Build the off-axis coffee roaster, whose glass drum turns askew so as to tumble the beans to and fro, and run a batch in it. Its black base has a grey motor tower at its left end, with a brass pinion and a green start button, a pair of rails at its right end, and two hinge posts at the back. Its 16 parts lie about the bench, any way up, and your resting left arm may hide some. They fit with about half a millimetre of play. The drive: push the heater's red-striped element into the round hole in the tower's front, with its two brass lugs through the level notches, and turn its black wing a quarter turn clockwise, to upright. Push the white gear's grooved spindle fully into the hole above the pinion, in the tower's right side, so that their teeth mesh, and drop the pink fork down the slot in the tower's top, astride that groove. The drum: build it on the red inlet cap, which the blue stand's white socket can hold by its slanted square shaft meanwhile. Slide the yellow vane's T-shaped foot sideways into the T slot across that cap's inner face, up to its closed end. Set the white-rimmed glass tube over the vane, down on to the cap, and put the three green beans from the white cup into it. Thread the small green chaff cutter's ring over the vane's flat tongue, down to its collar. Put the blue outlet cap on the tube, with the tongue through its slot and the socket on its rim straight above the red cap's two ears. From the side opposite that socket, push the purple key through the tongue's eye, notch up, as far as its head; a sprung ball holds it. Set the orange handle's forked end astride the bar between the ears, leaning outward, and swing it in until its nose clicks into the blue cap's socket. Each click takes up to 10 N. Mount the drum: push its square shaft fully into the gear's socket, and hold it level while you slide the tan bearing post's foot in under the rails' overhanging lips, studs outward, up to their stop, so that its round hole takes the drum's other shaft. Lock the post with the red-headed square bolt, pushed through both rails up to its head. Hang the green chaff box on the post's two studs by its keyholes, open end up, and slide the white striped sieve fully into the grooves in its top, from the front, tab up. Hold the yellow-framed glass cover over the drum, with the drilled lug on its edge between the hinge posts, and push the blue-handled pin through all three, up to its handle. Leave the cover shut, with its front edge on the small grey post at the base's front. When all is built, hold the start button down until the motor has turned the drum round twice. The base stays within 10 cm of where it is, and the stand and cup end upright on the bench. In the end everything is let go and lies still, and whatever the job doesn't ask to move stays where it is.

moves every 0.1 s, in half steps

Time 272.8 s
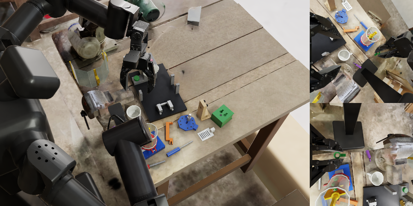C557 R469784383484594529591503542021e491715292 L482764431494593463403502523084e407699490

R509450509e511458504
R524452512504498496490
R520440508
R527428513502498499490
R540434522502494499490
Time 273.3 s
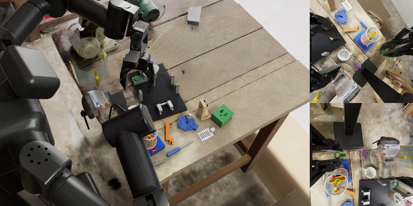C557 R472771384483594529590503543021e493706293 L482764431493593463403502523084e407699490

R554444527504492498490e504452503
R552452523503492501490e503454501
R537472511
R533482512500496500490
R535482516499494503490
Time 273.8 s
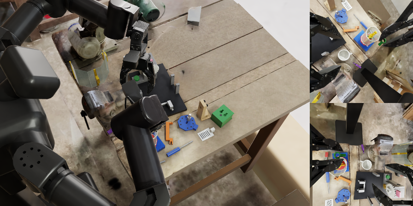C557 R484760390480594529587503550021e494699294 L482764431493593463403502523084e407699490

R537482515501494502490
R530486514
R523490511500498500490
R515492508500496500490
R512500505
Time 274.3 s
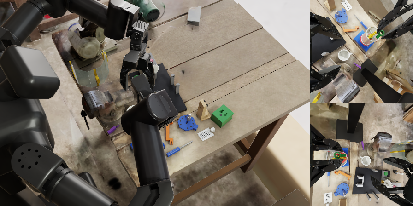C557 R490757393479593529585503553021e494697296 L482764431493593463403502523084e407699490

R512508505
R510510506499498503490
R507512505
R508512503
R505510502501498502490
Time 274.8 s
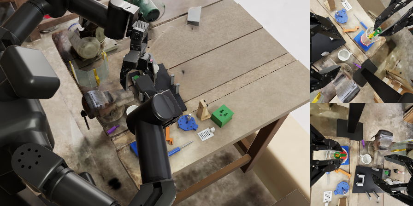C557 R493759394478593529584503554021e495697297 L482764431493593463403502523084e407699490

R501506502
R500504500
hold
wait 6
R499504498499498498490
R499506498
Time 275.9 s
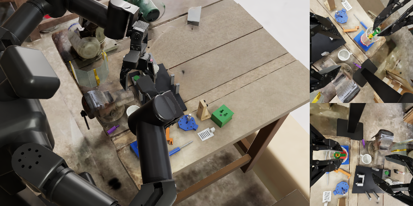C557 R493760394478593529584503554021e495698297 L482764431493593463403502523084e407699490

R497506499
R498506501
R500504500
R499504498
R498502501
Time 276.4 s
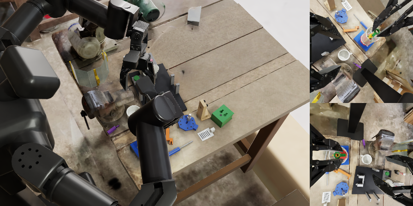C557 R493761394478593528584503555021e495698297 L482764431493593463403502523084e407699490

hold
R500502500
R500502500
R500502500
R502502499
R500504500
R500506500
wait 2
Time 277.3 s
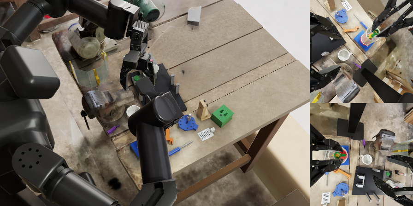C557 R493763394478593528584503555021e495699297 L482764431493593463403502523084e407699490

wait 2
R500504500
R499508498
R499514498
R499518498
R497522499
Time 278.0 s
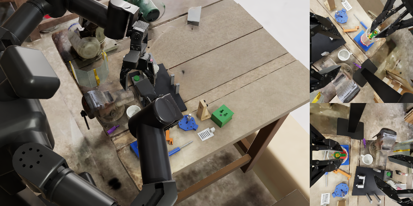C557 R493765394478593529584503555021e495700297 L482764431493593463403502523084e407699490

R499522498
R499518498
R499516498
R499514498
R499512498
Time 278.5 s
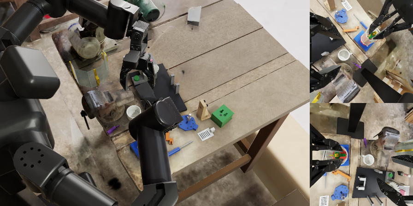C557 R493769394478593528584503555021e495701296 L482764431493593463403502523084e407699490

R499510498
R499510498
R502506499
hold
hold
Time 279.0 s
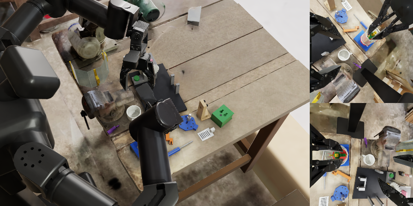C557 R493771394478593528584503555021e495702296 L482764431493593463403502523084e407699490

hold
hold
R499500498500498500514
R500500500502498499509
R500500500500500500507
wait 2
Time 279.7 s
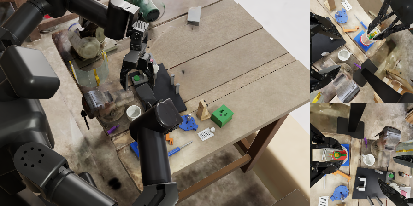C557 R493771394478593529583503555029e495702296 L482764431493593463403502523084e407699490

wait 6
R504484496 L500494527498486505500
R508470489 L503486555496472509500
R529450499500498496500 L505480572496466511500
R540438509498494492500 L505476572498466510500
R530458511501494493500 L506484542500480504500
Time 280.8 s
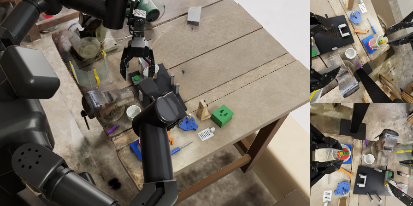C557 R497762393478594526582503558029e495698298 L482761444495591459400494500084e403698492

R536470522498490492500 L504492516500494500500
R547472530493486490500
R555464542491484487500
R536476527495490491500
R538492530495490491540
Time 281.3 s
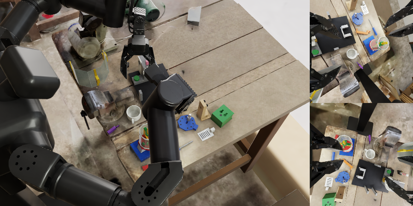C557 R505756400482597519575501566029e498693307 L482761445495591459400494499084e402698493

R552502536492484488540
R558504544491482487540
R553524538492486488522
R546546533493488490511
R539558529492488493500e506528551
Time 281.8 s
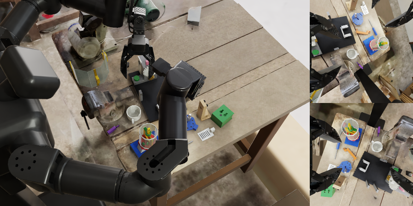C557 R519762409491599509565499576079e500693322 L482760445495591459400494499084e402698493

R523538515496492496500
R516540514496494497500
R529550521496492493500
R530566523495490494500
R517544512496494497500
